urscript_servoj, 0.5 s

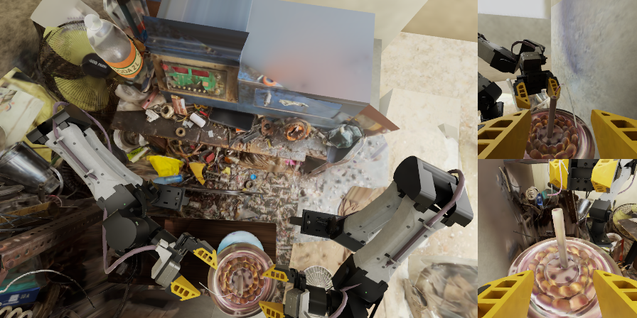R joints 160 56 23 10 68 21, -173 -87 295, -2 99 -16, 100 3 1, 57. L joints -130 36 20 19 -15 -2, -153 55 370, -41 -91 4, -91 41 4, 56. Camera -8 3 897, 22 5 -97, 17 -98 -1
servoj([2.7995, 0.9763, 0.3950, 0.1726, 1.1811, 0.3744]) # right
rq_move(101) # right
servoj([-2.2609, 0.6289, 0.3452, 0.3229, -0.2647, -0.0296]) # left
rq_move(104) # left

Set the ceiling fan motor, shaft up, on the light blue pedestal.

servoj([2.8182, 0.9688, 0.4210, 0.1300, 1.2522, 0.4104]) # right
rq_move(102) # right
servoj([-2.2705, 0.6290, 0.3255, 0.2978, -0.3567, -0.0157]) # left
rq_move(103) # left
